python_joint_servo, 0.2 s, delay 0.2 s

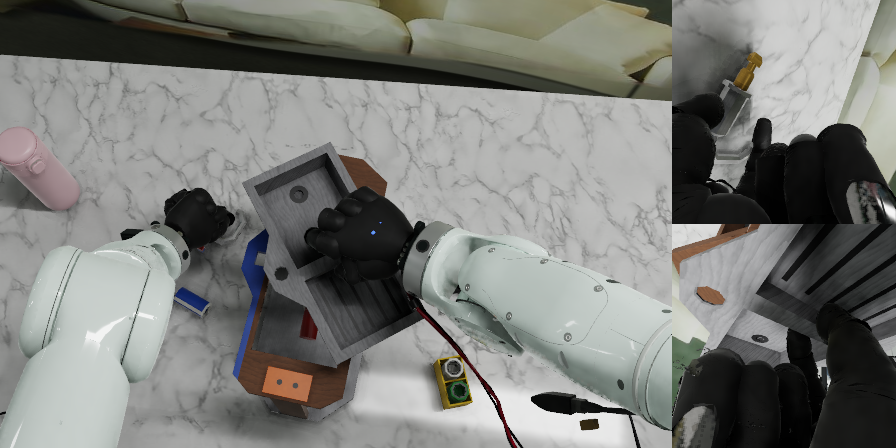R joints 49 -67 -67 -115 20 -7 -30, 418 -4 318, -30 51 -81, -81 -58 -6, 18, tips 16 -133 186, 15 -153 177, -10 -138 116, 10 -132 107, 20 -121 92. L joints -5 -98 107 -81 -32 25 46, 544 234 41, 12 22 -97, 87 -49 0, 40, tips -9 130 194, -5 180 199, -10 135 108, 3 134 100, 19 124 93. Camera 168 -31 1122, 34 3 -94, 8 -100 0
right.servo_j([0.850, -1.163, -1.171, -2.007, 0.350, -0.130, -0.524])
right.gripper.move(0.018)
right.move_thumb(0.016, -0.133, 0.186)
right.move_index(0.015, -0.153, 0.177)
right.move_middle(-0.010, -0.138, 0.116)
right.move_ring(0.010, -0.132, 0.107)
right.move_little(0.020, -0.121, 0.092)
left.servo_j([-0.087, -1.712, 1.865, -1.412, -0.564, 0.443, 0.804])
left.gripper.move(0.040)
left.move_thumb(-0.009, 0.130, 0.194)
left.move_index(-0.005, 0.180, 0.199)
left.move_middle(-0.010, 0.135, 0.108)
left.move_ring(0.003, 0.134, 0.100)
left.move_little(0.019, 0.124, 0.093)

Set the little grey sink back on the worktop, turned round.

right.servo_j([0.885, -1.211, -1.053, -2.151, 0.701, 0.216, -0.461])
right.gripper.move(0.000)
left.gripper.move(0.042)
left.move_thumb(-0.008, 0.130, 0.194)
